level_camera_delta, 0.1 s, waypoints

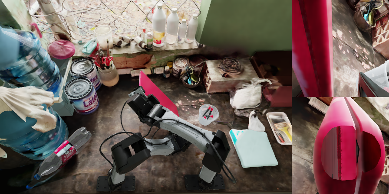R -1 699 477, 8 49 87, 77 -59 26, 18. L 165 860 407, 13 45 88, 75 -62 21, 49. Camera 984, -2 82 57, 100 3 0

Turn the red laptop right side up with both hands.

R527510507503512490482 L517494493499506496501
